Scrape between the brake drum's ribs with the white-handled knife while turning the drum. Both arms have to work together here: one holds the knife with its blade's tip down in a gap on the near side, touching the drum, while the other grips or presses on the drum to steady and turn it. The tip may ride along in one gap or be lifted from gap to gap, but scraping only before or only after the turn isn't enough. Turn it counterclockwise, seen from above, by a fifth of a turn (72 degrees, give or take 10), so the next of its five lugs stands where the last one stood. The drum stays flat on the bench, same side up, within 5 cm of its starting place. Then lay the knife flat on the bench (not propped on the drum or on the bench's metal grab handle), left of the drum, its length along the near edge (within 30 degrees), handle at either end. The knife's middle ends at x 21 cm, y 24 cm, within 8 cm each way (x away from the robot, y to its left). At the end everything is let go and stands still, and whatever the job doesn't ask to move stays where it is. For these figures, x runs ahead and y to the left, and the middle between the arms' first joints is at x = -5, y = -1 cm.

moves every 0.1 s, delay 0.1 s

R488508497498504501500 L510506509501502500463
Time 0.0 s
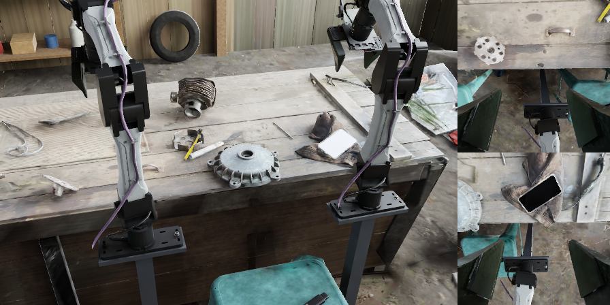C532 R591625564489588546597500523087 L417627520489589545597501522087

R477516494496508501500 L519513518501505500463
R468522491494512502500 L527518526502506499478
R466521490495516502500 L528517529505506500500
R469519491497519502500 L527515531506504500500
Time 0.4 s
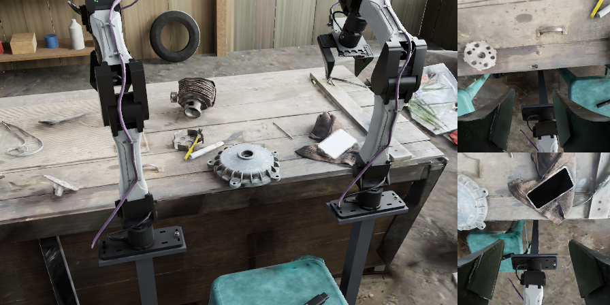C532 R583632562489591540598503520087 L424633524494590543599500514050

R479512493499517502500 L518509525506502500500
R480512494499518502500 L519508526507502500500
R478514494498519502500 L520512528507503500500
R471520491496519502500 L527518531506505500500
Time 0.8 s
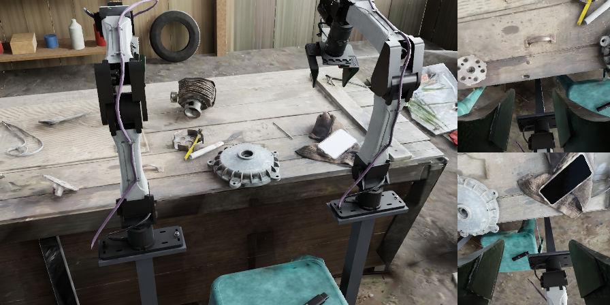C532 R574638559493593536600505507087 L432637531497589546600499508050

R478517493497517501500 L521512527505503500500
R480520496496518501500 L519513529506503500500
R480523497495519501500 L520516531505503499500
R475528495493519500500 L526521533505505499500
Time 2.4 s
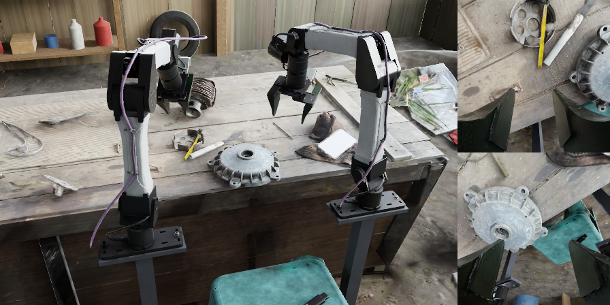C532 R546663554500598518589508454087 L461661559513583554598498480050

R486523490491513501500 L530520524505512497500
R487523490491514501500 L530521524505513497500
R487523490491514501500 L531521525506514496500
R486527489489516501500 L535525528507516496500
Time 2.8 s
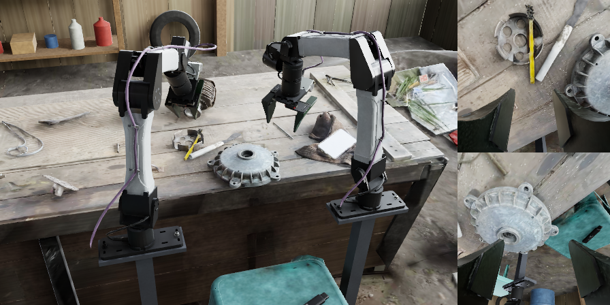C532 R542669553500599512582507443087 L468668565519581555596498471050

R489523489490513501500 L531521523506514496500
R492520490491511500500 L531521522506516496500
R494515490492510500500 L532522523507517496500
R494515490492509500500 L534526524507519496500
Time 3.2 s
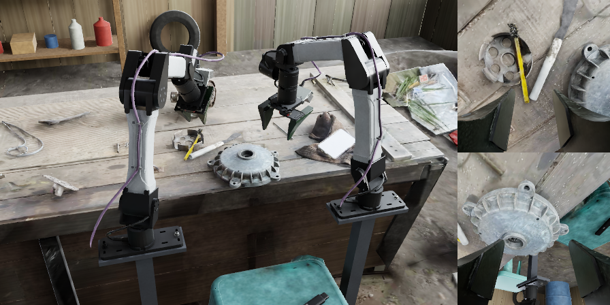C532 R538675552498600506574505433087 L475675572527579555591497459050

R497514489493507499500 L529519519506516496500
R499511489494505499500 L527514517507516496500
R500507490495503499500 L524509517509516495500
R501505490495502498500 L524511517508516495500
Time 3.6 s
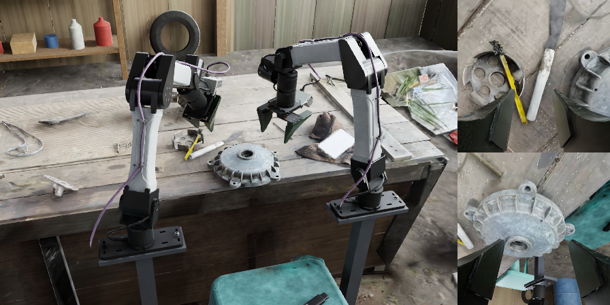C532 R537677552498600504570505429087 L481684576535578553585497448050

R501505490495501498500 L523513514507515496500
R502505490495501498500 L521512510505513497500
R502505490495501498500 L519507509505511497500
R502505490495501497500 L517504508505510496500
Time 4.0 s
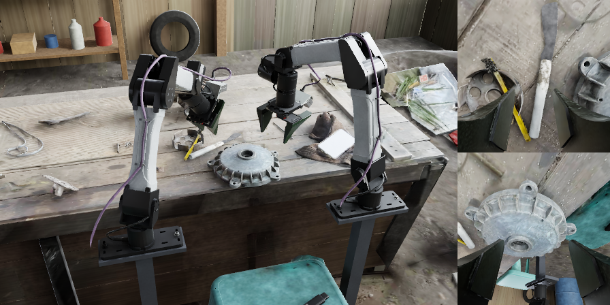C532 R537677552497600504570505428087 L485688579541575552580498440050

R503505490495501497500 L516505508505510496500
R503505490495501497500 L515506507505510496500
R503505489495500497500 L515508506504510497500
R503505490495500497500 L514509505503509497500
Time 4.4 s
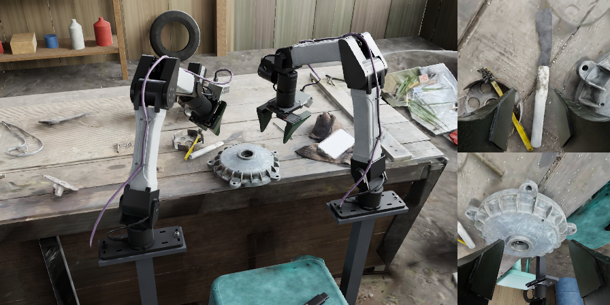C532 R537677552497600504570505428087 L487689580545573551576499435050

R503505490495500497500 L512507503502508497500
R502505489495500498500 L512504503502507497500
R502505489495500498500 L511501503502505497500
R503505489495500497500 L510501503502505497500
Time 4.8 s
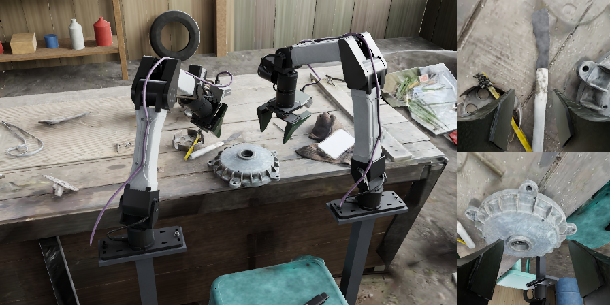C532 R537677552497600504570505428087 L488691580547573550573499432050

R503505489495500497500 L509501503502504497500
R503505489495500497500 L509501503502504497500
R503505489495500497500 L509502503502504497500
R503505489495501497500 L509502502502504497500
R503505489495501497500 L509502501501504498500
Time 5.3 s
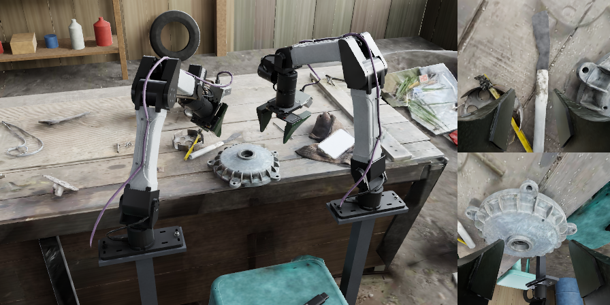C532 R536677552497600504570505428087 L488691581548572551573499432050

R504505490495501497500 L509503501501504498500
R504505491495501497500 L509503500501504498500
R505505491495500497500 L508503500501504498500
R505504491495500497500 L508503500501504498500
R505504491495500497500 L508503500501504498500
R505504491495500497500 L509503500501504498500
R505504491495500497500 L509503500500504498500
R505503491495500497500 L508504500500503498500
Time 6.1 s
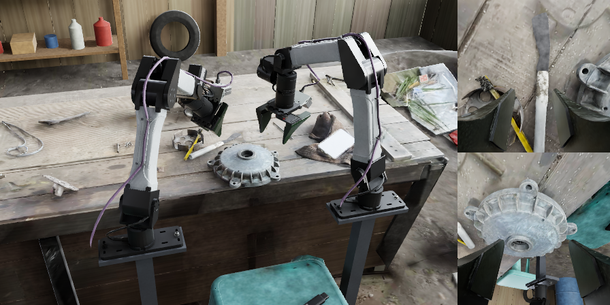C532 R536678552497600504570505428087 L488690581548571551573500431050

R505503491495500498500 L507504500500503498500
R505503491496500498500 L506503500500503498500
R505502492496500498500 L506503500500503498500
R505502492496500497500 L506503501500503498500
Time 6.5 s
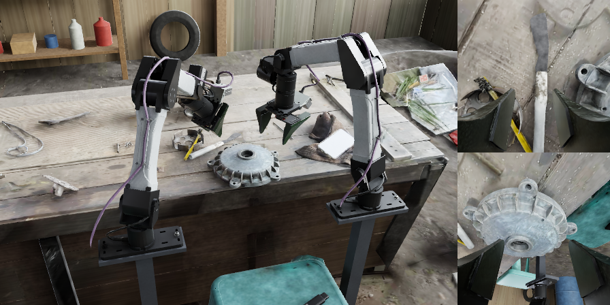C532 R536678552497600503570504428087 L489691581549571550572499431050

R505501493497500498500 L506503501500503498500
R505501493497500498500 L506503501
R505501493497500498500 L505502501
R505501493497500498500 L505501501
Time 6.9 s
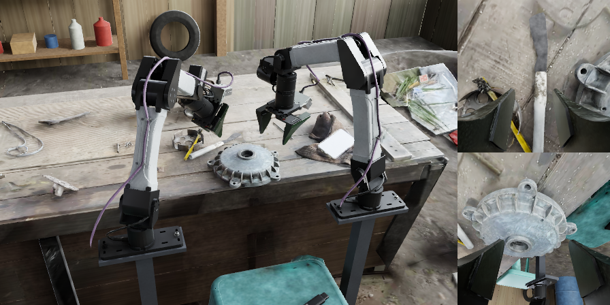C532 R536678551497600503570504428087 L489691581549571550572499431050

R505501493497500497500 L505501501
R504501493497500498500 L507504501501502499494
R504501494497500498500 L509506500500502499494
R503501495497500498500 L508506500
R503501495498500498500 L508508499
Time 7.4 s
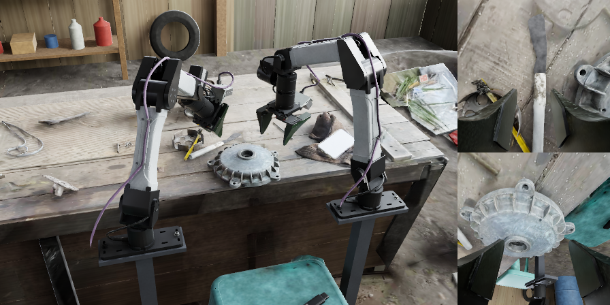C532 R537678551498600502570503428087 L490692581550571550572499430045

R503501495 L507508499
R502501496 L507510499
R502501496 L507512498499501500500
R502501496 L506515498
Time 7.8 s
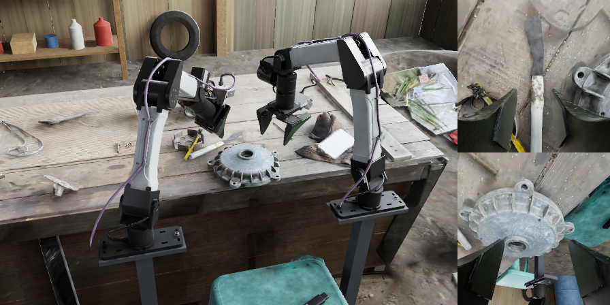C532 R537678551498600502570503428087 L491693581550571550571499429045

R502501496 L504515498
R502501496 L503511499
R502501496 L502511499
R501501497 L503512499
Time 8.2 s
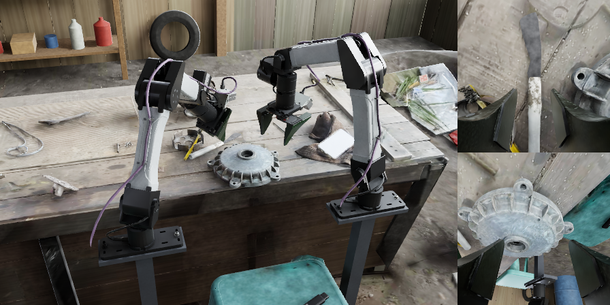C532 R537678550498600501570502428087 L492695581550571549570499429045

R501501498 L502513498
L502514498
L502514499
L502513499
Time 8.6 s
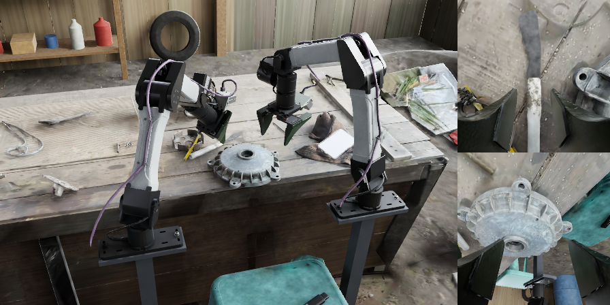C532 R537678550499600501570501428087 L492698580550571549570499429045

L502514499
L502514499
L502515499
L502513499
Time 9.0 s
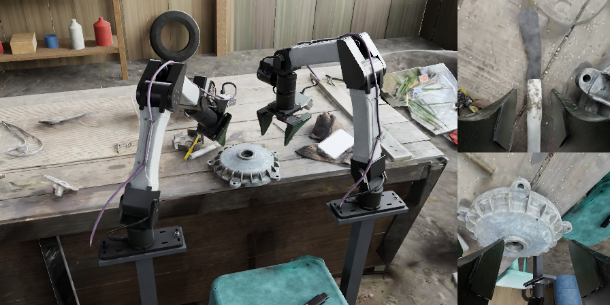C532 R537679550499600500570501428087 L492700581550571549570499429045

L502513499
L502513499
L502512498
L501515497
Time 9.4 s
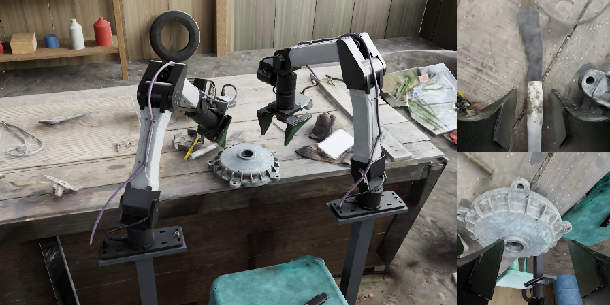C532 R537679550499600500570501428087 L493702581551571549570499429045

L501518496
L500520495
L500523494497500501500
L499526492496500501500
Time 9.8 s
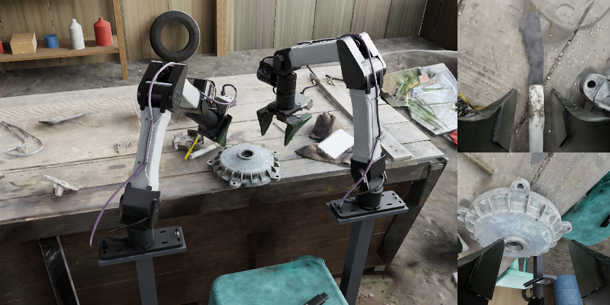C532 R537679550499600500570501428087 L493701582552569551570501428045

L500500500500500500500
L500500500500500500500
hold
hold
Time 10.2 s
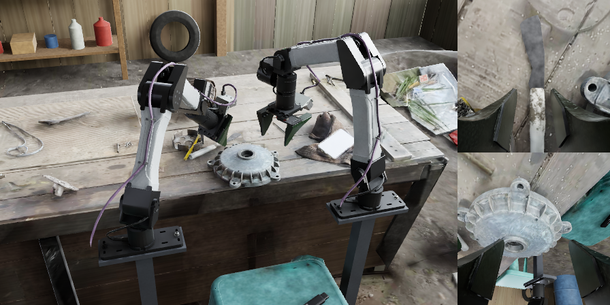C532 R537679550499600500570501428087 L494701583552568552570501428045

L500501499499500500460
L499501499499500500460
L500501499499500500474
L500501499499500500482
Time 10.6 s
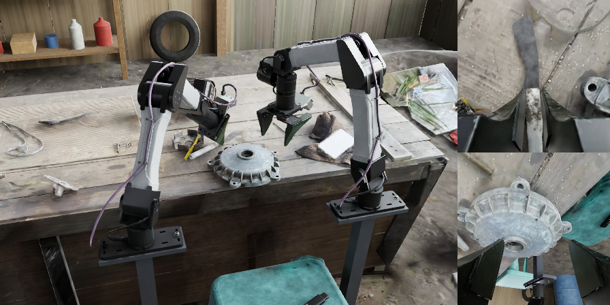C532 R537679550499600500570501428087 L494701583552568552570501428020

L500501499499500500482
L499501499499500500482
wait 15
L498487498498500502490
L496474498496500504490
L488463494494500506490
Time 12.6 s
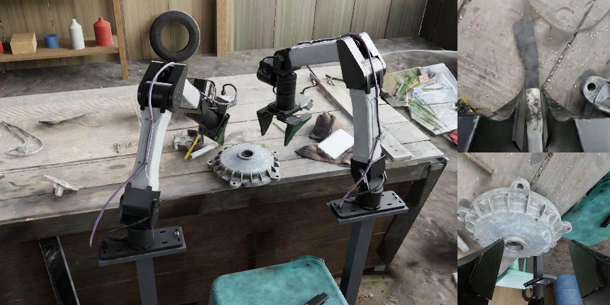C532 R537679550499600500570501428087 L494701583552569550569500428020

L481454492495500508490
L476447490495500509490
L477451494499499507490
L470452492501498508490
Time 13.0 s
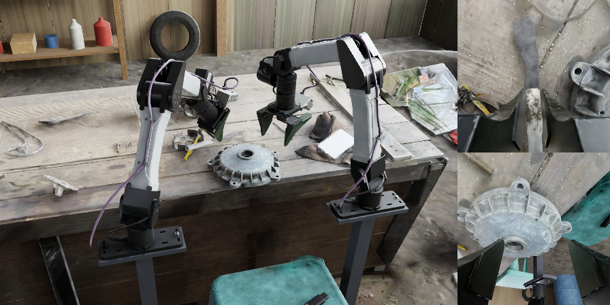C532 R537679550499600500570501428087 L492694579549577541567496426020

L464457485502498509490
L461458481502498510490
L461458478507500515490
L461464473510502520490
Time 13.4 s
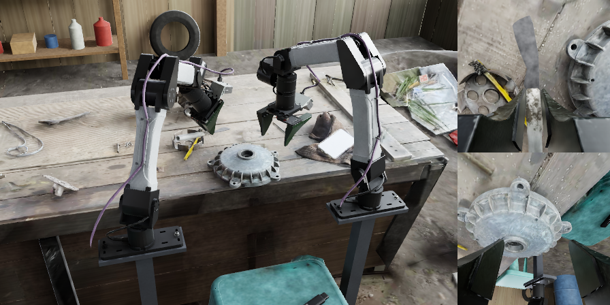C532 R537679550499600500570501428087 L484685574545581538567498426020

L462472466511504525490
L464476464512505527490
L473480477511503521490
L477481476512504521490
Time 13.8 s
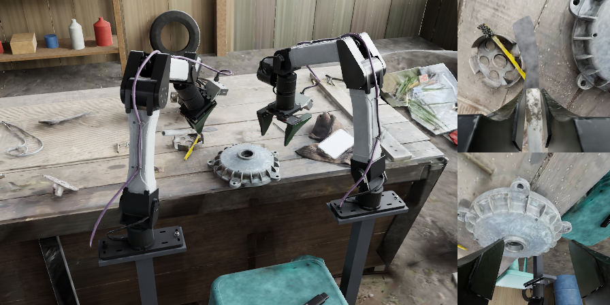C532 R537679550499600500570501428087 L475679563531586541562514423020

L476481475513505522490
L478483478512504518490
R497499499 L480478479515505519490
R494499498 L480478477516505520490
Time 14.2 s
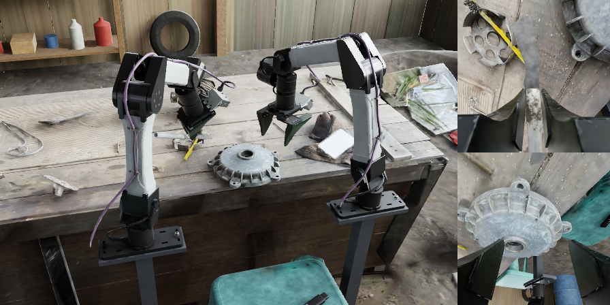C532 R537679550499600500570501428087 L471678553520589542553526419020

R494499498 L483481480515504518490
R489499499 L485479480516505518490
R484497499 L484479479517505519490
R484496500 L485482481515504517490
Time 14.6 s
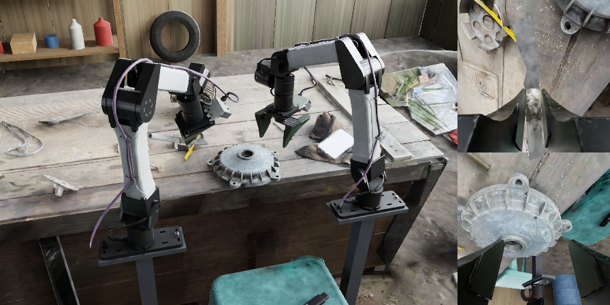C532 R536680548500600499570499429087 L468676542510588545540538417020

R479493501 L487482479516505518490
R476492502502502502500 L487482477517506519490
R478493502502502502500 L489485479515505517490
R477494501501502502500 L490484478516505517490
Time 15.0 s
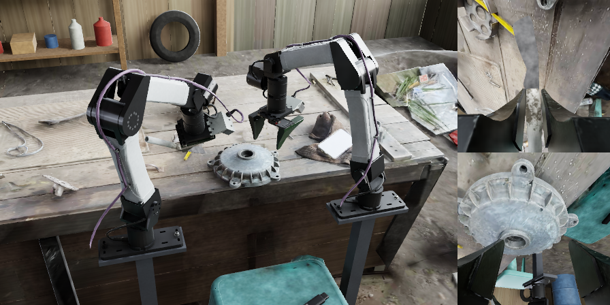C532 R530680546501600499571498429087 L468675531503586551524549416020

R477495500501502502500 L491484476516505518490
R480494502502502502500 L491487478514504516490
R479495501502502502500 L492487475514504518490
R479496501502502502500 L492489472514504520490
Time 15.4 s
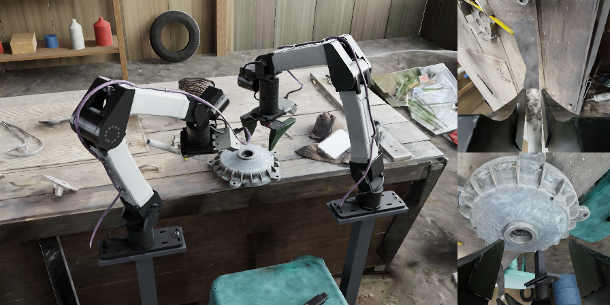C532 R525681545501600498571498429087 L470674522499582558506558418020

R482496503502502502500 L490491477512502517490
R484498503 L491491478513502516490
R485499504501502502500 L492490479514502517490
R485500504502502503500 L502492476515507519490
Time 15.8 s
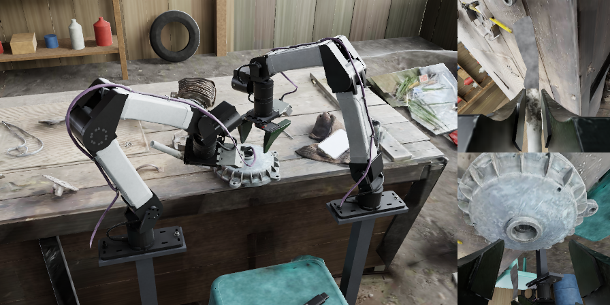C532 R521682544501600498570498429087 L473673513494578563487562422020

R486502504502501503500 L502493480514507520490
R487500505502501503500 L495494490513502516490
R489502507502501503500 L494494497515502513490
R489503508503501504500 L496493501516502509490
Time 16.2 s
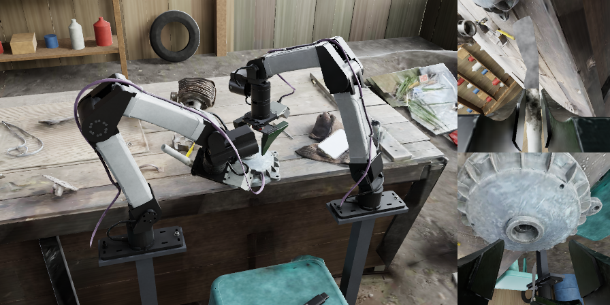C532 R519683543503600497570496429087 L479675506491573567467562429020

R489502508503501504500 L499494502516504508490
R489502508503501504500 L501495503516503506490
R491503506503501504500 L501493505515502504490
R491503506502500503500 L502492507515502502490
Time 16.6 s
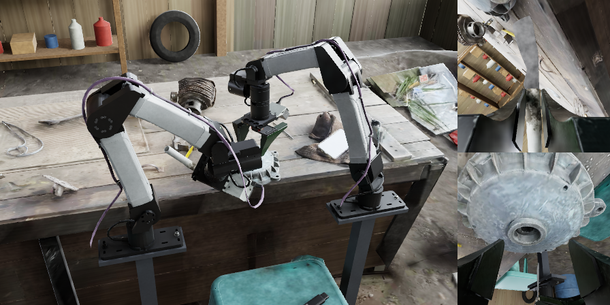C532 R519684543502600498570497428087 L481676504489569572456562435020

R492502505502500503500 L503492509514502501490
R492500506502500503500 L503492510514502501490
R492499506503500503500 L505493510514503502490
R492499506503500503500 L503491509513503502490
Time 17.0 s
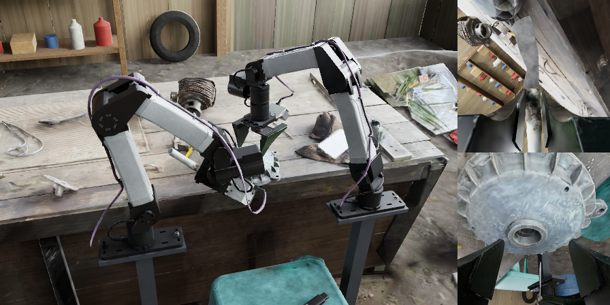C532 R519685543502600498570497428087 L483677504491565575454564438020

R492499506502500503500 L500490508512502501490
R492499506502500504500 L498489507511501501490
R492499506502500504500 L497489507511500501490
R492499506503501503500 L497489506510500501490
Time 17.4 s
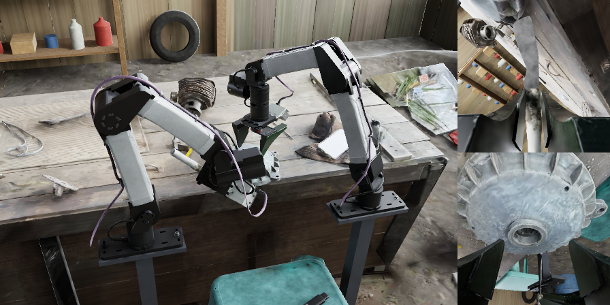C532 R518685543502600498570497428087 L484677505492564576452565441020

R493499506503501503500 L496489506510499501490
R493499506502500503500 L496489506510499501490
R493499506502500503500 L496489506510500501490
R493499506502500503500 L497488506510500500490
